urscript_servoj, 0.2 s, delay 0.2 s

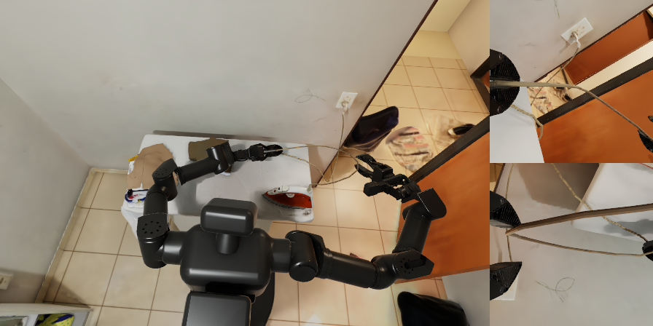R joints 28 -77 -38 -68 4 -55 35, 470 -544 220, 77 41 -48, 47 14 87, 41. L joints -66 19 -81 -78 31 4 -12, 565 -195 124, 38 -88 -28, -85 -22 -48, 5. Camera -159 -45 1221, 50 1 -87, 7 -100 2
servoj([0.4937, -1.3368, -0.6573, -1.1911, 0.0674, -0.9598, 0.6082]) # right
rq_move(155) # right
servoj([-1.1493, 0.3261, -1.4213, -1.3543, 0.5477, 0.0691, -0.2040]) # left
rq_move(243) # left

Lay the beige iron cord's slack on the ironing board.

rq_move(153) # right
servoj([-1.1723, 0.5590, -1.4613, -1.4980, 0.2572, 0.0129, -0.2633]) # left
rq_move(255) # left
